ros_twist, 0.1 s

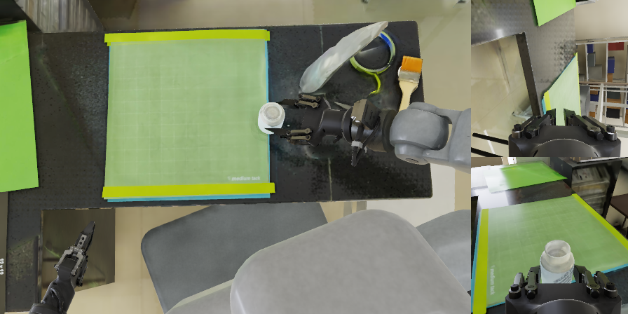R 347 -152 69, 49 65 -59, 79 -61 -1, 51. L 275 262 60, 73 -60 -34, 26 -22 94, 15. Camera 120 19 1215, 15 -6 -99, -37 -93 0

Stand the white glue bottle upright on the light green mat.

right_twist: {linear: {x: 0.029, y: 0.089, z: 0.012}, angular: {x: 0.05, y: -0.02, z: 0.03}}
right_gripper: {position: 0.036}
left_twist: {linear: {x: 0.000, y: 0.000, z: 0.000}, angular: {x: 0.00, y: 0.00, z: 0.00}}
left_gripper: {position: 0.015}
